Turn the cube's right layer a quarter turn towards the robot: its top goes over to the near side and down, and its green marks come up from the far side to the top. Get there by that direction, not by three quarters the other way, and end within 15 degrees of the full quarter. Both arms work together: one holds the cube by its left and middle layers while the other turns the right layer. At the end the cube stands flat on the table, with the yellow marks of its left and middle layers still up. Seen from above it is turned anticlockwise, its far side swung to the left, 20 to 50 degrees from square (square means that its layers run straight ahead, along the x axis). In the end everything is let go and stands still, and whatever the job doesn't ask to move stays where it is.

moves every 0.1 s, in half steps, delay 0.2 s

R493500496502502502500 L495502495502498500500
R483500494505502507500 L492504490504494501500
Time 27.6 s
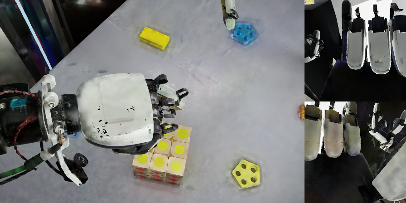C567 R493633300525570567405531503096 L525639357455574451559484421094

R462504488509506514500 L475506471505488505500
R446504475512512519500 L462510456509484508500
R431504466515514526500 L445512440510482512500
R428504465515514528500 L435512430509480514500
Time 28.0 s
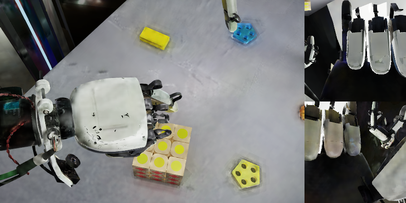C567 R487634298522566572403523509096 L525641355460578452566489426094

R445502468508512520500 L445508440506486511500
R445502468509512518500 L445510438508486510500
R437502469514512523500 L451514439513480509500
R445504470510510520500 L462510445509482506500
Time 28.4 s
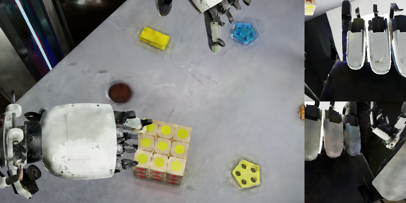C567 R476634294518560578402506518096 L515644346461579453576499434094

R448502467509512518500 L453510441509488506500
R446502473511510518500 L457512448511486504500
R446504475511508518500 L463512450511484504500
R469502481504504511500 L471506463505492503500
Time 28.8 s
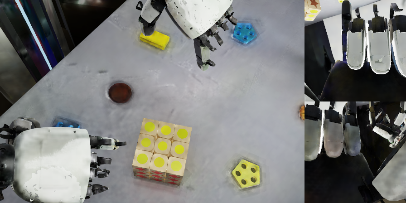C567 R465635289516554582404490525096 L509646337464581455584507446094

R474502487504504509500 L477506471505494503500
R476500489507506507500 L482506476506492501500
R472502488504504511500 L486506477506490501500
R473504491502502511500 L484504478506494501500
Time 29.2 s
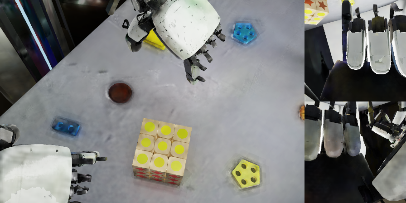C567 R459635286516551585406482528096 L504648332465583456587511452094

R483500492503502505500 L488504481504494501500
R483502492503502505500 L491502484504494501500
R485502495505502507500 L491502486504496501500
R485502495505502507500 L491502486504496503500
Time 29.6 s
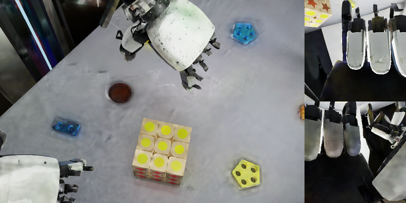C567 R455636284515550585408476530096 L502649329466584458589514456094

R487502495 L493502486502496500500
R491502496 L498502491
R494502501
hold
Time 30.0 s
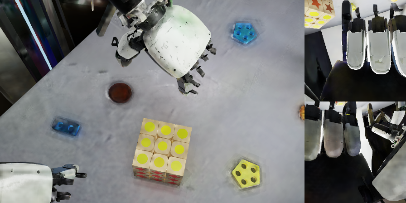C567 R453635283515549586409473531096 L500649327466584458590515458094

hold
hold
hold
hold
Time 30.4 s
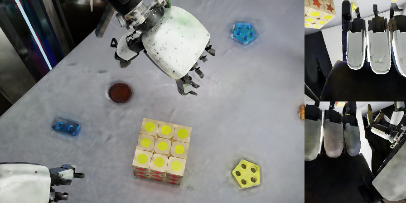C567 R452635283514549586409473530096 L500649327466584458590515458094

R504502501503502505500 L502500492496496501500
R507502497505504507500 L503502484492496500500
R521502488508510510500 L505504464484492499500
R524504480513512517500 L506506450476488497500
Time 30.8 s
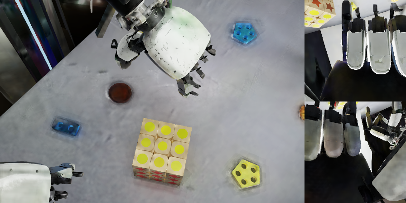C567 R452636284512547587410469530096 L501649325467583455591514460094

R539508471514516521500 L504508440472486498500
R550506465514520521500 L503510435472486498500
R557506463516522520500 L505512436472486498500
R558506467518520520500 L505512434470486498500
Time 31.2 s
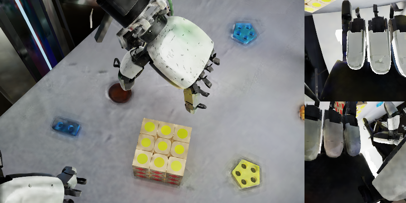C567 R453638282511538592421448531096 L502650314473572436594507468094

R553506472520516522500 L503520444476488497500
R547506481524514523500 L499528453480490498500
R540506484522512523500 L496540471490494500500
R532508484518512520500 L495546487496498499500
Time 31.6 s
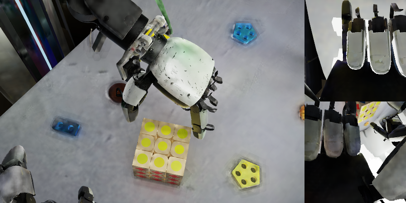C567 R462639277519528594436430533096 L504652302481559421597500477094

R527506487515510517500 L497542493
R521506488511508515500 L496534497
R516504491508504510500 L496526497
R514502493507504507500 L496520497
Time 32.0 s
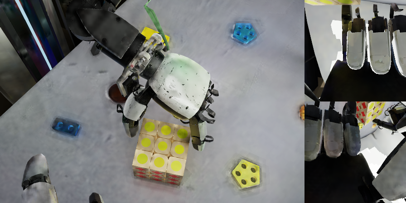C567 R466641274522521595449419530096 L504659300483557420598499478094

R511502494507504507500 L496518499
R511502494507504507500 L498518500
R511502494507504507500 L498518500
R509502494507504507500 L498518498
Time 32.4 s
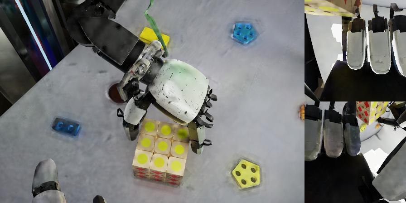C567 R468641273524518596454415527096 L504662300483557420598499478094

R507502495 L498512500
R505502497 L496506499
L496504499
L496504499
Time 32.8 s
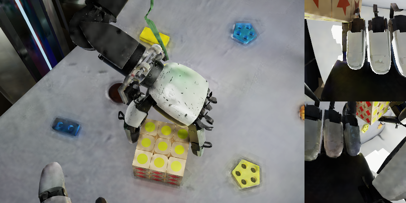C567 R469642273525516596457413525096 L504664300483557420598498478094

L496504501
L496504501
L496504501
L496504501
L496502499
L496502501
L498502502
L498502500
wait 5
L498502500500500500472
L498502502500500500472
L500502502500500500480
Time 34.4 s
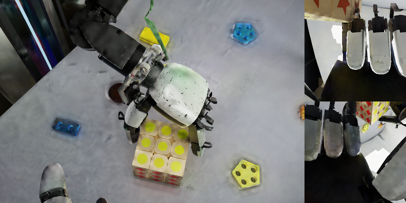C567 R469642273525516596457413526096 L504664300483557420598498478089

L500502502502500500480
L500502502502500500480
R500502502502502502500 L500494502
R502504502503504507500 L500484500
R503510507509506514500 L498466500
R504516509514510519500 L496448499498502500490
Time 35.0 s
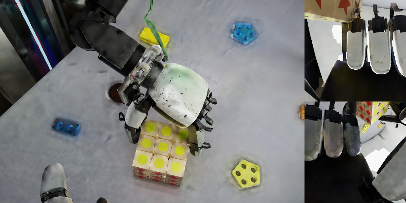C567 R470642273526515595459412525096 L504664300483557420598499478089

R506524509519512526500 L489434494496512497490
R508526510520514531500 L485422485493518496490
R505520507514508519500 L502432480489512494490
R505518507513508517500 L498440479489514494490
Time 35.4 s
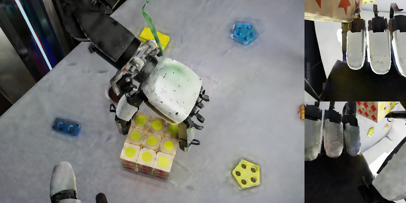C567 R471645275532509594476405517096 L498660302473561425595504470089

R505518505512510519500 L493450484493518494490
R503518505512508521500 L489448483491520494490
R503512505508504512500 L497454483491512494490
R503510505508504510500 L501458484491508494490
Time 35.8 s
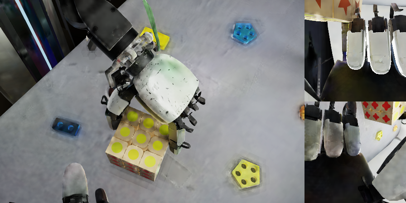C567 R471648276537505593488401510096 L494655300464560428591504458089

R502510502506506509500 L503460484491508494490
R500510500506506511500 L503460484491508494490
R502508502506504509500 L503462484491508494490
R503508505506504509500 L503462484491508494490
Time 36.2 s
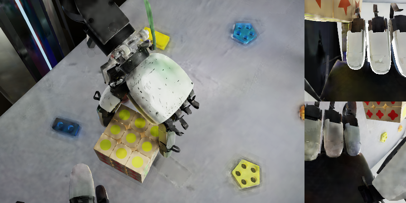C567 R472649277540502592494400505096 L491653300459559431588504452089

R503508505506504509500 L503462484491508494490
R502508502506504509500 L503462484491508494490
R500506500503504505500 L509464486493504494490
R500504500 L513468486493500494490
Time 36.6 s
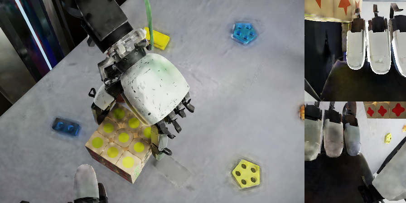C567 R473650277542501591499400501096 L489651299454559433584504446089

L517470487491498492490
L517472487491498492490
L517472487493498494490
L517474489493498494490
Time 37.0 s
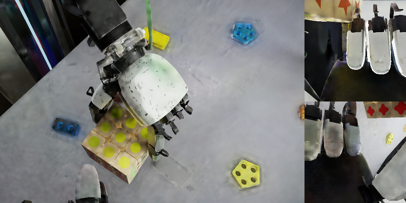C567 R473651278542500591500400500096 L488650299453559434583504445089

L514478491493498494490
L507486495
L502494498
hold
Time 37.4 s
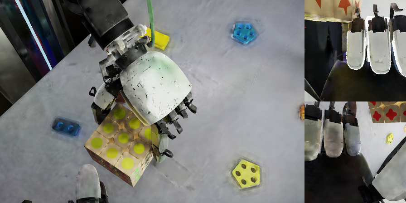C567 R473651278543500590500400500096 L490647298455558432584500445089

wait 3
R503504513
R509508526500502498500
R515506538
R519502538
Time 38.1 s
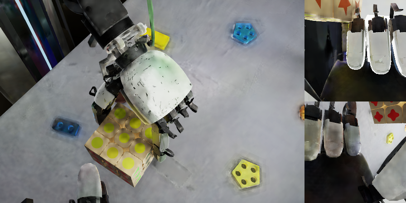C567 R474652280544501590500400501096 L490647298455558432584500445089

R518498534
R520496531
R516496524
R511498518
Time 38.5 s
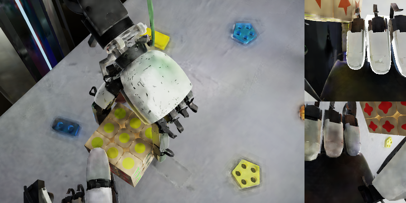C567 R477652286544500590500400500096 L490647298455558432584500445089

R506498509500500498475
R503498505500500498475
R502500500500500500482
R500500500498498500487
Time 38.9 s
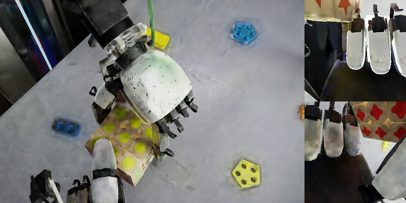C567 R478652288544499590499400500088 L490647298456558432584500445089

R500500500498498500487
R500500498500500500487
R502502500495500493490
R502502500489500483490
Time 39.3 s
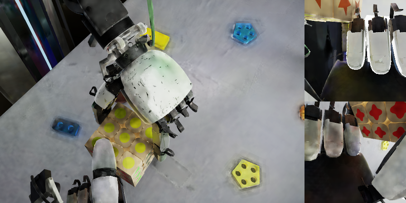C567 R478652288544500590499400500088 L490647298456558431584500446089

R500504500481500474490
R500504500478500467490
R498504500477500465490
R496504497476502467490
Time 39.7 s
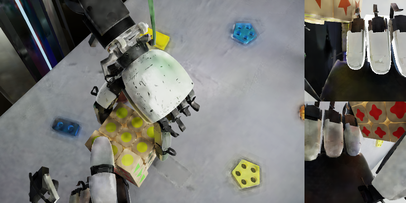C567 R479652288544502590484402510088 L491647298456558431584499446089

R496504497476502467490
R496504497476502467490
R496504497474502466490
R496502497476502469490
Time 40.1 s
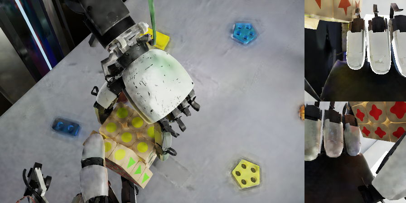C567 R480654288545505589461411524088 L491647298457558431584499446089

R496502497476502469490
R496504499478502469490 L498502500
R494504499477502471490 L496504501
R492504500479502471490 L496504501
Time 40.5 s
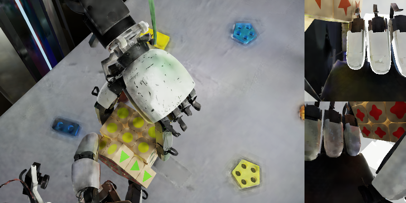C567 R481654287547509588440430539088 L491646298457558431584499446089

R494504501479500471490 L496504501
R495504503480500469490 L498504502
R495502505480498467490
R497500505480498467490
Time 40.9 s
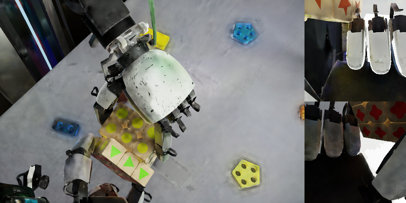C567 R481655286550512586428451549088 L491647297456557431584499446089

R499500506480498467490
R501498504479498465490
R503498507479498463490 L504500503
R503498507479498463490 L504500503
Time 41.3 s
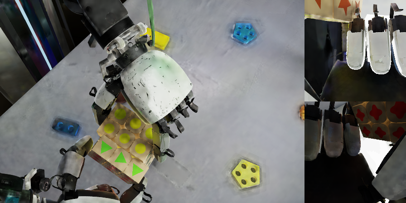C567 R481655286553513583420475555088 L490647297456557431584500446089

R503498507484498470490 L504500501
R503498507487496475490
R503498507493496484490
R501498506498498491490
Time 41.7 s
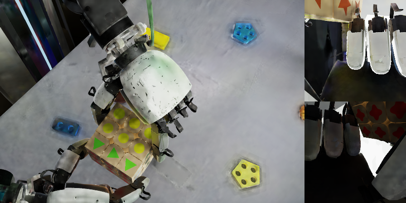C567 R481656285556514582418499557088 L490647297455557431584500446089

R501498506
R499496504
R499496504
R502496502
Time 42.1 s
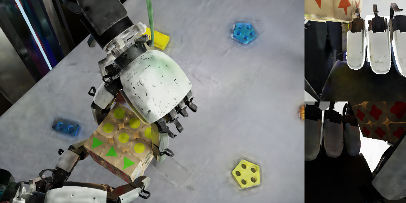C567 R482656285557513581418502557088 L490647297455557431584500446089

R502496502
R502496502
R499498504
hold
hold
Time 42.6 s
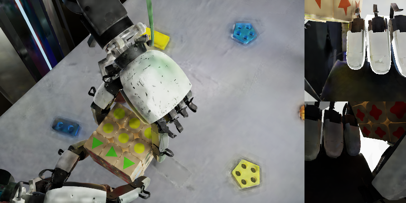C567 R482655285557513581418502557088 L490647297455557431584500446089

hold
hold
R500500502500498500514
R500500502500498500511
R500500500500498500507
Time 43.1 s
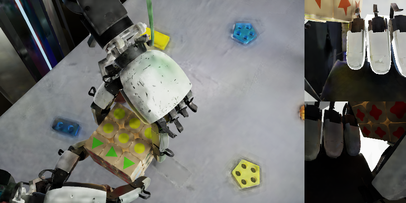C567 R482655285557513581418502557088 L490647297456557431584500446089

R503500495
R501502494
R501504494
R495502487
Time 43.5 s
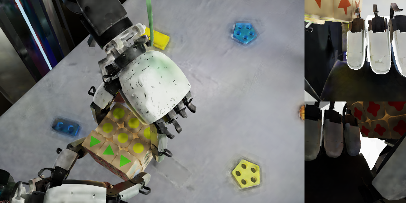C567 R481655286554513583416503554089 L490647298455558432583500445089

R488502479
R477496463497500505500
R468490449494498507500
R470470449491492516500 L502504498500494500490
